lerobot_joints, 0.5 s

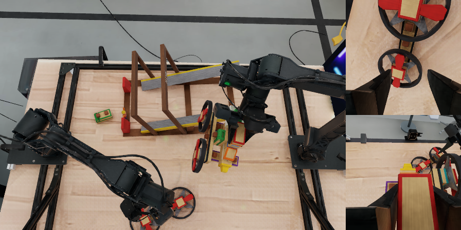R joints -16 89 86 -82 -46 -100, -35 -156 264, -67 26 -69, 17 96 20, 31. L joints -26 109 83 -43 -3 116, -183 65 109, -10 -32 -94, 76 59 -28, 45. Camera -289 24 1029, 40 0 -92, 2 -100 1
{"right_j1.pos": -16.3, "right_j2.pos": 88.9, "right_j3.pos": 85.8, "right_j4.pos": -81.5, "right_j5.pos": -45.5, "right_j6.pos": -100.1, "right_grip.pos": 39, "left_j1.pos": -25.9, "left_j2.pos": 109.4, "left_j3.pos": 82.6, "left_j4.pos": -43.4, "left_j5.pos": -2.7, "left_j6.pos": 115.8, "left_grip.pos": 57}

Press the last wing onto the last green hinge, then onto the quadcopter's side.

{"right_j1.pos": -16.3, "right_j2.pos": 88.9, "right_j3.pos": 85.8, "right_j4.pos": -81.5, "right_j5.pos": -45.5, "right_j6.pos": -100.1, "right_grip.pos": 15, "left_j1.pos": -27.1, "left_j2.pos": 124.8, "left_j3.pos": 103.4, "left_j4.pos": -61.3, "left_j5.pos": -1.2, "left_j6.pos": 122.5, "left_grip.pos": 57}
